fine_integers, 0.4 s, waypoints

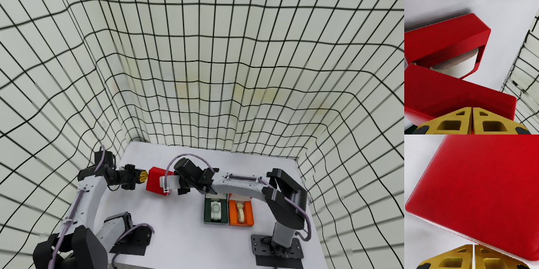R 201 143 103, 24 66 -72, 87 18 46, 0. L 212 271 126, 47 -55 -69, 82 -3 58, 0. Camera -110 7 793, 66 3 -75, 6 -100 2
20130,14263,10272,-15543,-22678,-10862,0,21221,27122,12581,18203,14611,265,0

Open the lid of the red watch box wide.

17558,15909,13379,-13496,-24783,-13315,0,20041,26366,13626,17488,11761,1378,0
